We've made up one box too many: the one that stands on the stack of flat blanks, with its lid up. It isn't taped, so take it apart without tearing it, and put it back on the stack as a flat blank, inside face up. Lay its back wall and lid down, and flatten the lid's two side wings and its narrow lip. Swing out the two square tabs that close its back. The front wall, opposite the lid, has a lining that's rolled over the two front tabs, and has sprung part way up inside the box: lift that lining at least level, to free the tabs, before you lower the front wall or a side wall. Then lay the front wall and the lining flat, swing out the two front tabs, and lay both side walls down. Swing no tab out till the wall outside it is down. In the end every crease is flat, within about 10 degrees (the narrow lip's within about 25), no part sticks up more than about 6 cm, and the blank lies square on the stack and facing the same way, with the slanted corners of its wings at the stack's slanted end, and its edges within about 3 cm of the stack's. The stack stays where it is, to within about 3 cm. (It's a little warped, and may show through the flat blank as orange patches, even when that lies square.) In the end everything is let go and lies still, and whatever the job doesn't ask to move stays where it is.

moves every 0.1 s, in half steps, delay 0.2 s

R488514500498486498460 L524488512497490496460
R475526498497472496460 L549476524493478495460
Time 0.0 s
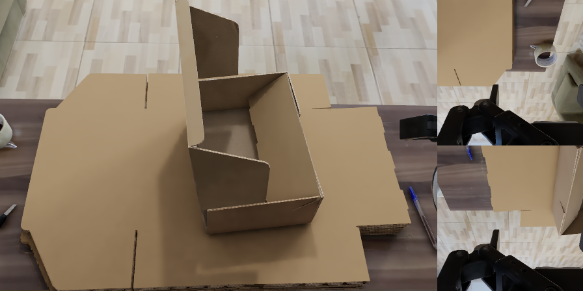C557 R576630344499587550400499500087e561587194 L392633340499589546400501496088e411586193

R473530499497470496460 L555474527493476495460
R467534500497462496470 L567464535489472494471
R465536500497458494479 L572460538486470490481
R472532501497462494489 L563464534486474490491
R470534501497460494500 L565460537486470490500
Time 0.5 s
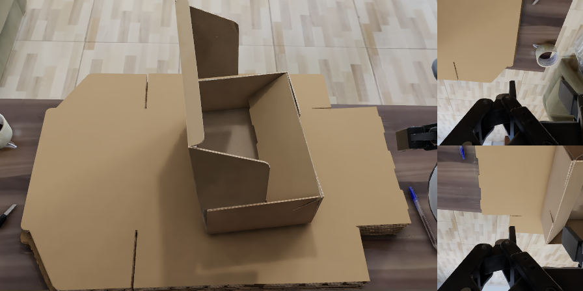C557 R572634344494588547401500486050e565587194 L400631343496590544401502485048e413584196

R470536501499458494500 L570460539486468490500
R474530502499464494500 L560464532486472490500
R472534503499462494500 L567464535486470490500
R470536503499458492500 L573464536484466491500
R476532504501462494500 L564468531486470490500
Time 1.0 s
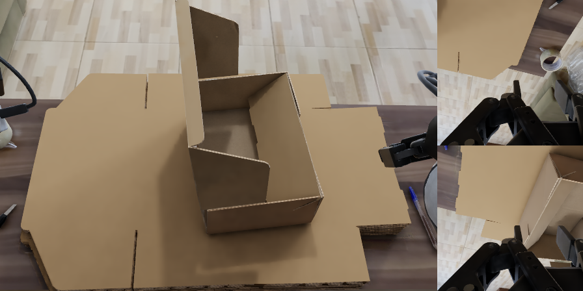C557 R566641343484590541408502461044e573586196 L413625350493592538406506467044e417576205

R472534505501460494500 L573472536486470490500
R470536505499458494500 L579476537486468488500
R474530504499464494500 L569482533486472490500
R472534505499460494500 L577484533486470490500
R470536505501458494500 L583488534486466490500
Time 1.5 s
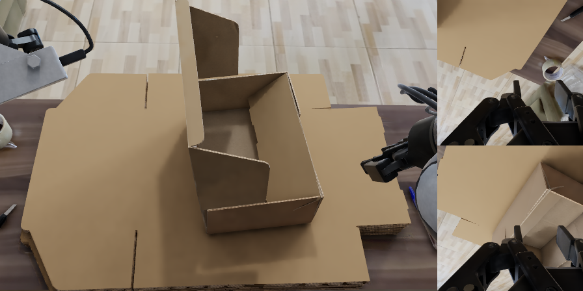C557 R560647342479591535418503442044e579584200 L424622355491594532413508452044e420570214

R477530506501464494500 L572488530486470490500
R473534507501462494500 L579490533486470490500
R470536505499458494500 L583490534486468490500
R477532506499462494500 L572488530488472490500
R475534506499460494500 L581488533486470490500
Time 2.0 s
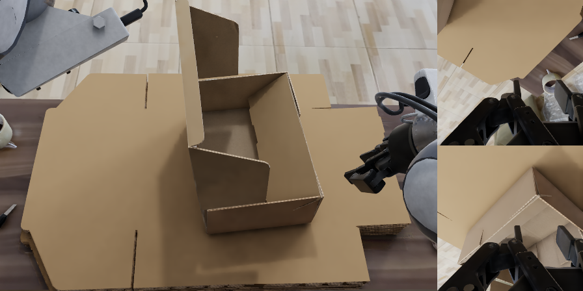C557 R555654342474593528434504425044e585581205 L437621360490596525423509437044e423566225

R473534507499458494500 L585488534486466488500
R477528510501464494500 L575488532488470490500
R475530510501462494500 L581488535486470490500
R473532511499458494500 L585488536486468490500
R478524512499464494500 L573488532488472492500
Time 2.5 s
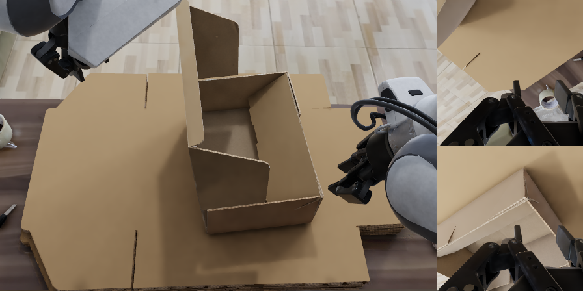C557 R549661340471594519453503412044e590577213 L451622365491598518436508424044e424563237

R476526514499462494500 L577488535486470492500
R476530514499458494500 L578486537486468492500
R480524516499464494500 L567486535489472494500
R478528516499462494500 L571486536489472494500
R478526516501464494500 L569486535489472494500
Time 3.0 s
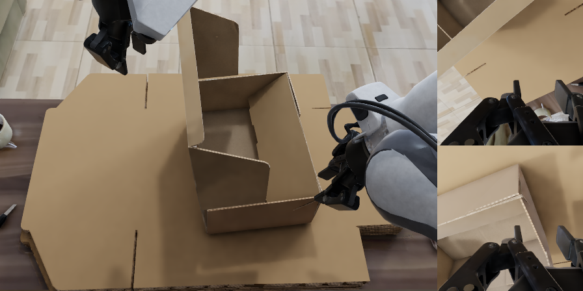C557 R543667339470595509475502403044e593573222 L465622370495599511451507413044e423561251

R480526516501464494500 L567486535489472494500
R487516517501474496500 L548486528491480495500
R491512518501478496500 L541486525491482497500
R493510517502480498500 L536486520491484497500
R493508516502480498500 L538484518494486499500
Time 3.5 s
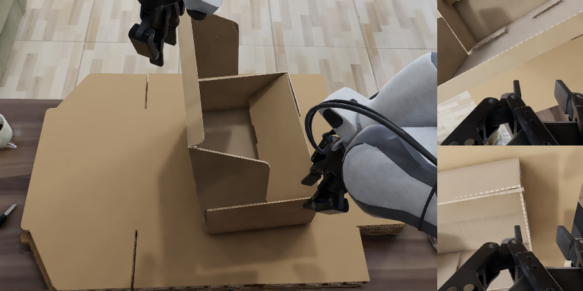C557 R538673339472596502495500400044e593570231 L476622374498600505464504407044e421562265

R493508516502482498500 L535484514494488499500
R493506516502484498500 L531486513496488499500
R495504515502486500500 L528486511496490499500
R495504515502486500500 L524488510496490499500
R495502515502488500500 L524488510496490501500
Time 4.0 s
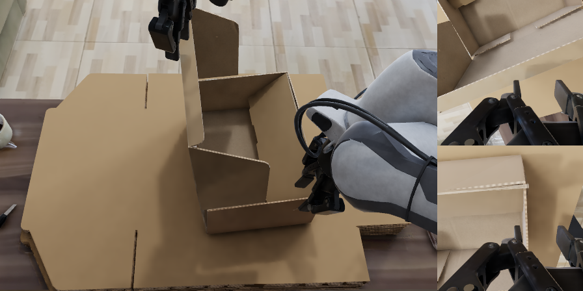C557 R537676339474596498504499400044e592568236 L482622377500600502472502404044e420563273

R495502515502488500500 L522488508496492501500
R495498515502492500500 L517486507496494501500
R496496515502494502500 L511486504
R498494514 L507486505
R500494514 L505486503
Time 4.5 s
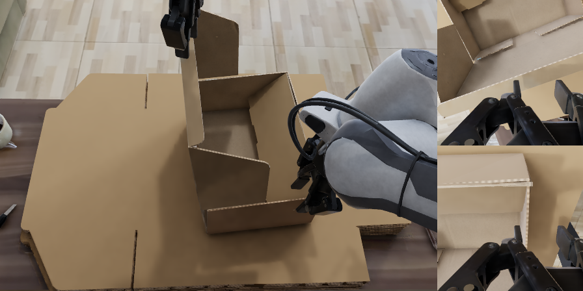C557 R536677339475597496510498401044e592567239 L485622378501600500476500403044e419564277

R500494514 L504488501
R498494514 L504488499
R498494513 L504490501
R499496508 L502494502
R499498504
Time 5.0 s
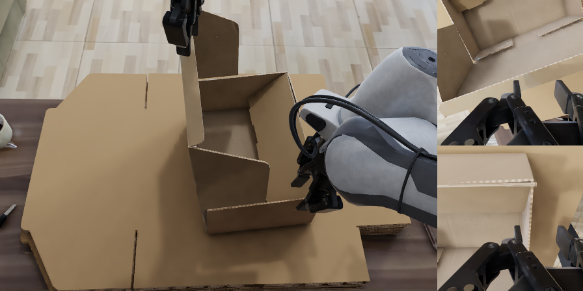C557 R536677340474597496511499401044e592567240 L485621378500600500476500403044e419565279

hold
hold
hold
hold
hold
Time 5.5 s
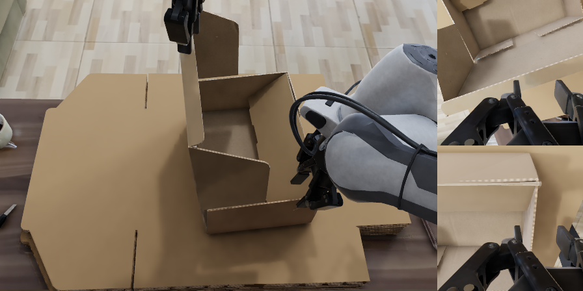C557 R536676341474597497512500401044e591566241 L486621379500600499477499403044e419565280

R495526497
R491552495
R486576492
R484590489500498500500
R488568488
R492542489
R495518493498500500460
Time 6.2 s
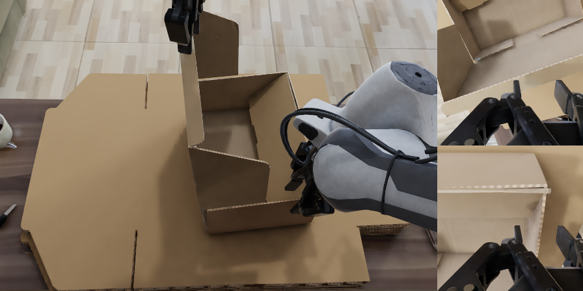C557 R534685341474596497512501401044e589565246 L486621379500600499477499403044e419565280

R497506494498500502460
R497502494500500502460
R497500494500500502470
R497500494500500502480
R497500494500500502490
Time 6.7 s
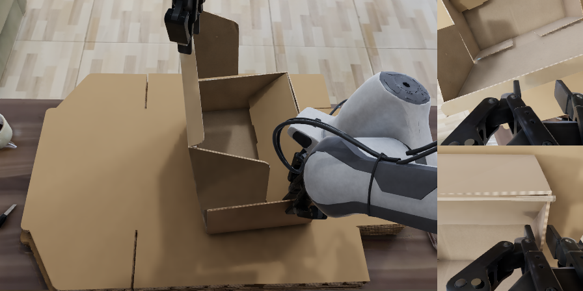C557 R534689341475597497512500401016e587564249 L486621379500600499477499403044e419565280

R497500494
R497500494
R497500494
R499500496
R499498496
R499498496
hold
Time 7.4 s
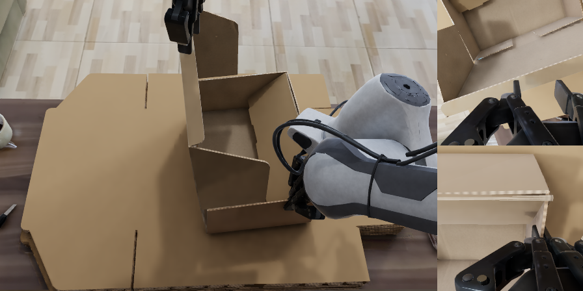C557 R533689341474597497512500401003e587564249 L486621379500600499477500403044e419565280

hold
hold
R494498499500504498497
R486498500500508498497
R478496500500512498497
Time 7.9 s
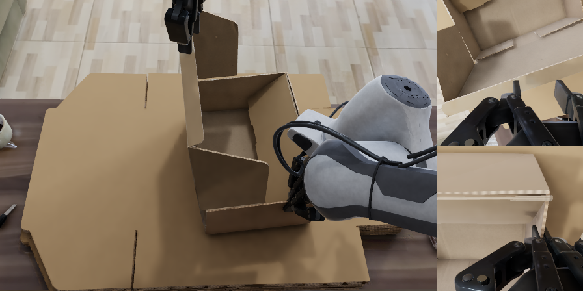C557 R533689340474596497512500401003e587564249 L486620379500600500477500403044e419565280

R471496499500514498497
R467496500500516498497 L526504500
R466496502500518498497 L553508499
R474496504500514498497 L561532500
R483496507500512498497 L563556503
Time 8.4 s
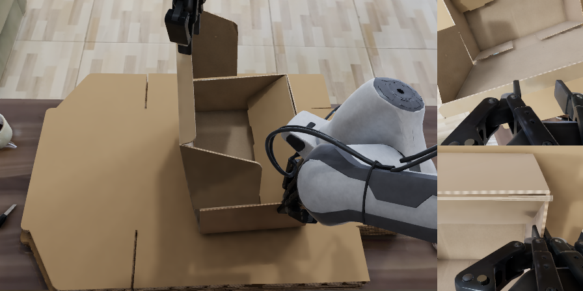C557 R530689339473596498508500400003e587564248 L486621378500600500477500403044e419565280

R490496510500508498497 L547578512
R493496509502508498497 L529594517
R493508507502506498497 L493574516
R494520503502506498497 L462550513
R494520503 L439524509
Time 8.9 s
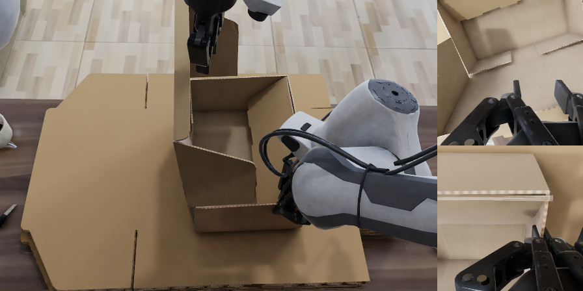C557 R528689339473596498505500400003e586564248 L492633377498600499476498403044e420566281

R496518503 L426508505
R499516504 L415504499
R499514504 L410508495506502497500
R501514504 L407512492
R501514504 L428512492
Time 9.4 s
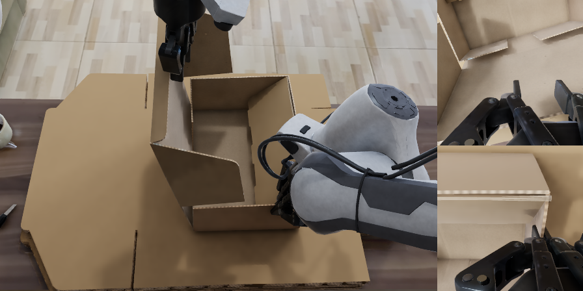C557 R527690338472596499504501400003e586564249 L478637378498600498478497402044e419564276

R501514504 L434518491504504499500
R501514504 L438522494
R501514504 L436526495
R501514504 L435528497504504497500
R501514504 L433532497
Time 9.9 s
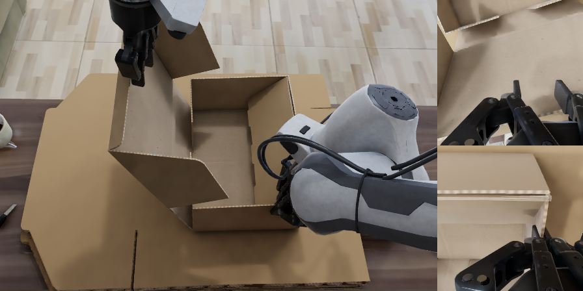C557 R527690338472596500504501400003e586564249 L464639377496600498478498402044e419562268

R501514504 L435536497504504497500
R501514504 L437538497502504500500
R501514504 L438540496
R501514504 L443544498504504499500
R501514504 L443548500504504499500
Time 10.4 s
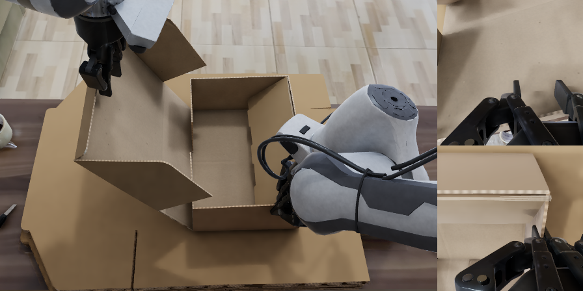C557 R527690338472596500504501400003e586564249 L450646376494600498478497402044e419561264

R501514504 L443550500504504501500
R501514504 L443552500
R501514504 L443554502503504504500
R501514504 L445556501503504506500
R501514504 L448560503503506506500
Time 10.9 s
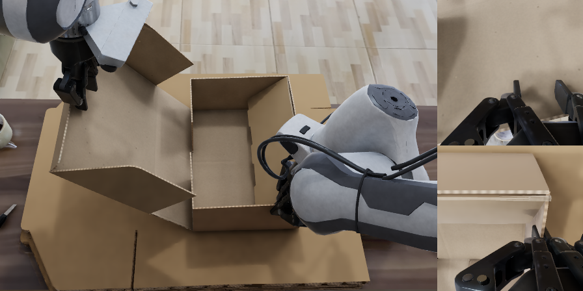C557 R527690338472596500504501400003e586564249 L438655375493600498479496402044e418561263

R501514504 L450562505503506506500
R501514504 L454566506503506506500
R501514504 L457570509503506506500
R501514504 L461574511503506504500
R501514504 L464578512503506504500
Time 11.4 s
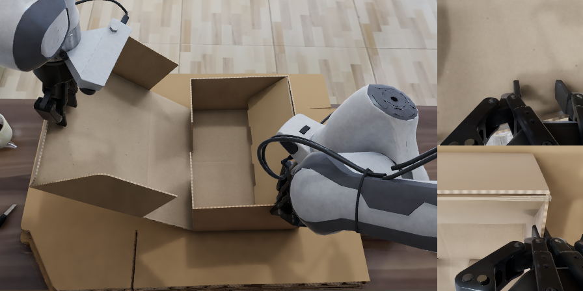C557 R527690338472596500504501400003e586564249 L427665374487599498479495402044e417561263

R501514504 L468580514501504504500
R501514504 L472582513501502504500
R501514504 L478584514503502504500
R501514504 L480586516503500504500
R501514504 L484588515503500504500
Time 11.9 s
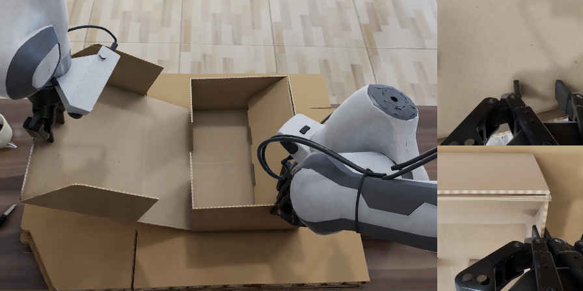C557 R527690338472596500504501400003e586564249 L418678373482598498477494403044e415561268

R501514504 L488590514501500504500
R501514504 L493592516501500504500
R501514504 L495592515503498504500
R501514504 L501590516503498504500
R501514504 L507584515
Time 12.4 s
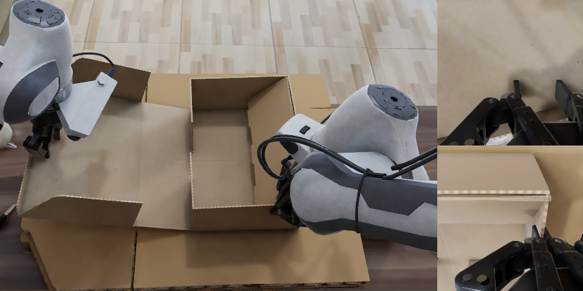C557 R527690338472596500504501400003e586564249 L412694373476597498477492403044e410564277

R501514504 L513574516502500502500
R501514504 L517554515
R501514504 L519544517
R501514504 L517538517
R501514504 L516536520504498499500
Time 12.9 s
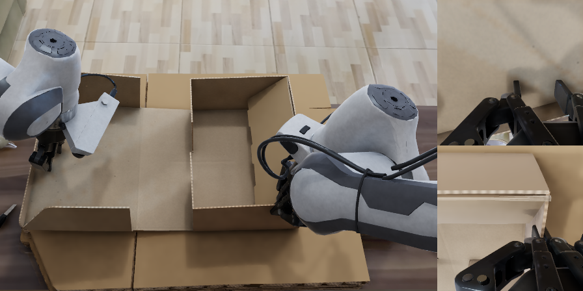C557 R527690338472596500504501400003e586564249 L411705373473596498477491403044e407567285

R501514504 L516534520
R501514504 L518534519
R501514504 L518534519
R501514504 L518532521502500498500
R501514504 L518530521
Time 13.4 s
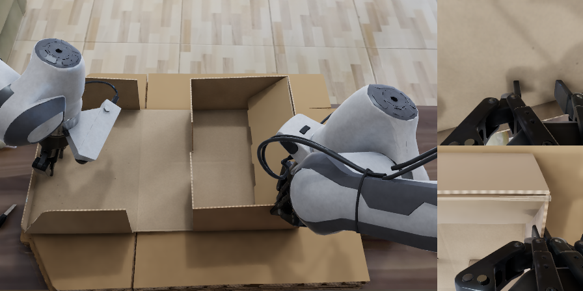C557 R527690338472596500504501400003e586564249 L410709372472596498478491403044e406568288

R501514504 L518524521
R501514504 L518520523
R501514504 L518518523
R501514504 L518518523
R501514504 L518518521
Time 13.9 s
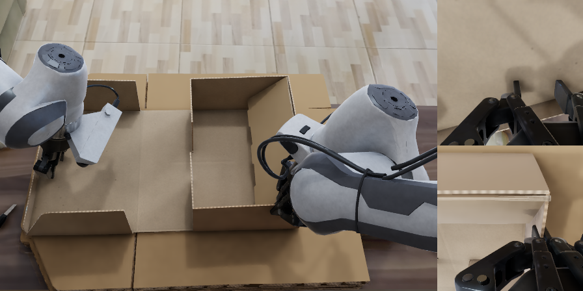C557 R527690338472596500504501400003e586564249 L410711372471596498478491403044e405569290

R501514504 L518516521
R501514504 L518516519
R501514504 L515516514
R501514504 L514516508
R501514504 L511514504
R501514504 L511514502
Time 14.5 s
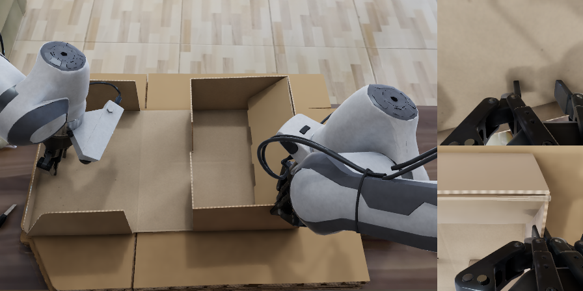C557 R527690338472596500504501400003e586564249 L411711375471596499478492403044e405569291

R501514504 L510514500
R501514504 L495476505
R501514504 L479436510
R501514504 L453438508
R501514504 L425444501
R501514504 L433472487
R501514504 L454498482
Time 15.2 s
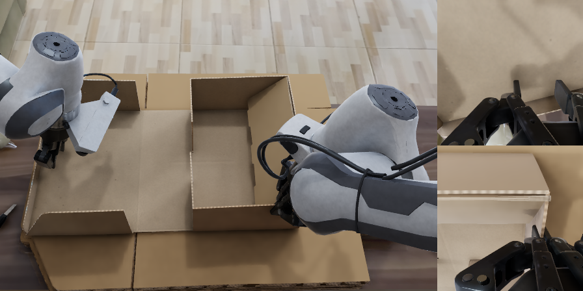C557 R527690338472596500504501400003e586564249 L409708378473596500479494403044e405569290

R501514504 L480518479
R501514504 L493530481
R501514504 L482532481
R501514504 L470534481
R501514504 L462542480497500484500
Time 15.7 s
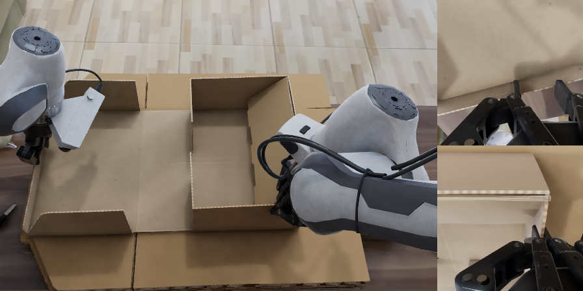C557 R527690338472596500504501400003e586564249 L402707378472596500479494403044e404568289

R501514504 L456550479499500470500
R501514504 L462558478499500458500
R501514504 L472562478498502452500
R503514504 L486546478498502464500
R503514504 L497526480496504478500
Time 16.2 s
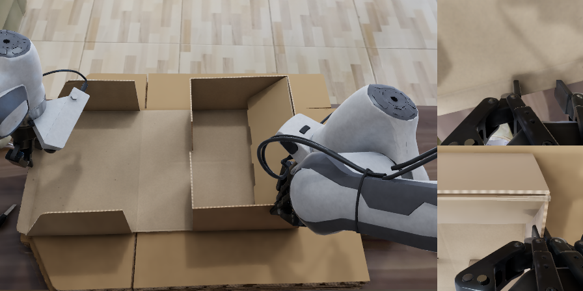C557 R527690338472596500504501400003e586564249 L397711378484599501479497402044e401569289

R503514504 L504470477496504489500
R503514504 L506420477495504493500
R503514504 L526412498501500494460
R503514504 L540412521508494497460
R503514504 L555426537512492498460
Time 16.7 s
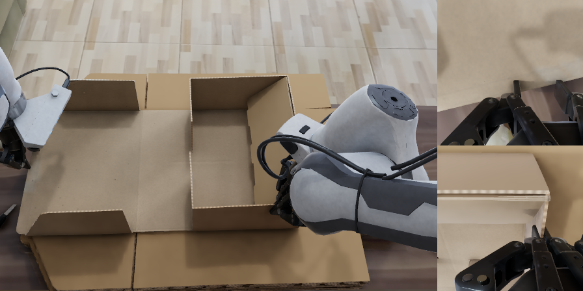C557 R527690338472596500504501400003e586564249 L396709379497600502480501402040e398569289

R503514504 L548448528508492499471
R503514504 L551458536510488496481
R503514504 L555460545511486496492
R503514504 L561458556515484495500
R503514504 L553464550513486496500
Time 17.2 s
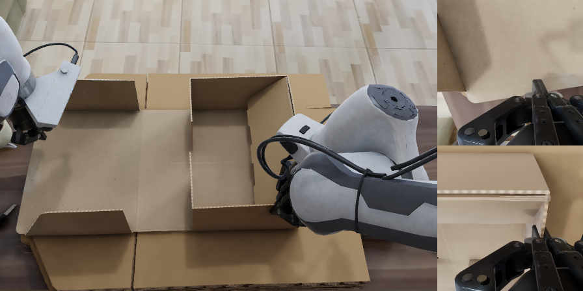C557 R527690338472596500504501400003e586564249 L405700387497600509485509402000e402567286

R503514504 L554468554513486496500
R503514504 L555470559515486495500
R503514504 L558468567518484497500
R503514504 L546474557514488498500
R503514504 L547474559514488498500
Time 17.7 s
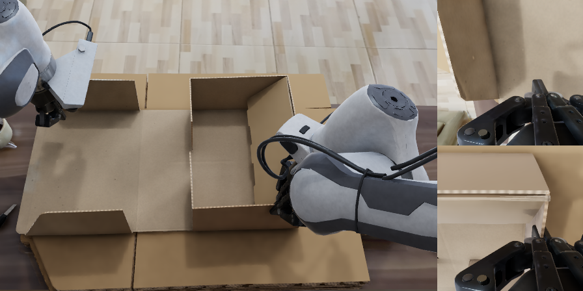C557 R527690338472596500504501400003e586564249 L415695397499598518493518402000e403568287

R503514504 L548470565516486497500
R503514504 L551468572518484497500
R503514504 L543472560514488498500
R503514504 L528492566510492498500
R503514504 L511510577506496499500
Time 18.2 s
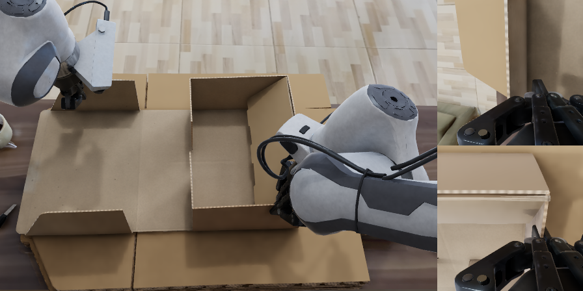C557 R527690338472596500504501400003e586564249 L425690408498596528502528404000e405570292

R503514504 L502524591
R503514504 L500524581
R503514504 L500538579
R503514504 L499550577
R503514504 L498558580
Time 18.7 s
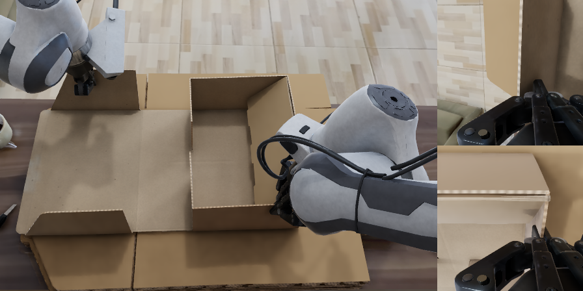C557 R527690338472596500504501400003e586564249 L427694421499595531504531405000e404576301

R503514504 L499548565
R503514504 L500556559
R503514504 L499564553
R503514504 L499572553
R503514504 L500552545
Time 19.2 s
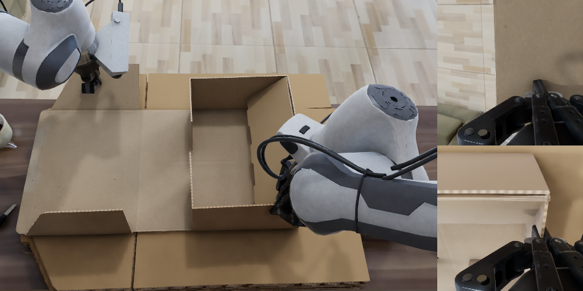C557 R527690338472596500504501400003e586564249 L427704429498595530504530405000e404585311

R503514504 L500536535
R503514504 L500520524
R503514504 L507488481492498499500
R503514504 L517454444482498499500
R503514504 L522446415475498498500
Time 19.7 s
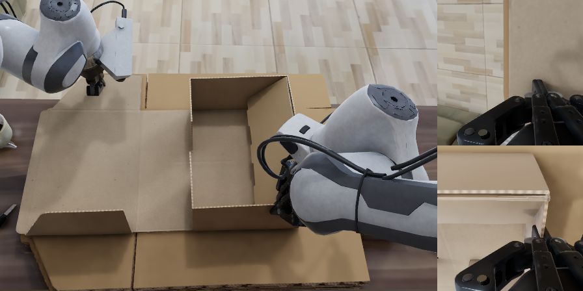C557 R527690338472596500504501400003e586564249 L427712434498595531504531405000e405591317

R503514504 L526436394473500499500
R503514504 L520432383475502498500
R503514504 L507444401482504499500
R503514504 L504450396480504499500
R503514504 L505456388480504499500
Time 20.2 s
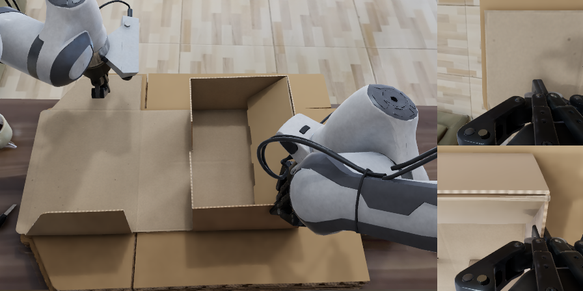C557 R527690338472596500504501400003e586564249 L432707425499598520507520402000e406586313

R503514504 L511458378477504498500
R503514504 L509460397482504499500
R503514504 L508458395482504499500
R503514504 L509456389480504499500
R503514504 L511454378478504500500
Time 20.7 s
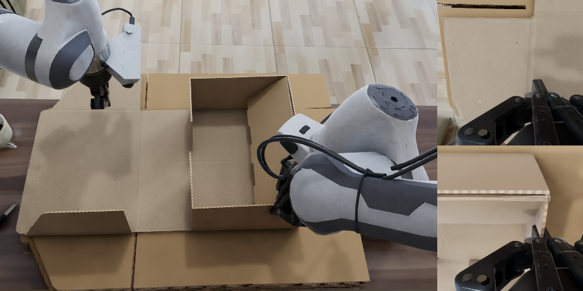C557 R527690338472596500504501400003e586564249 L435703411499599511507511401000e407579305

R503514504 L507458399484506499500
R503514504 L509458397484506499500
R503514504 L509458391482504499500
R503514504 L512456380478504500500
R503514504 L507460401484504499500
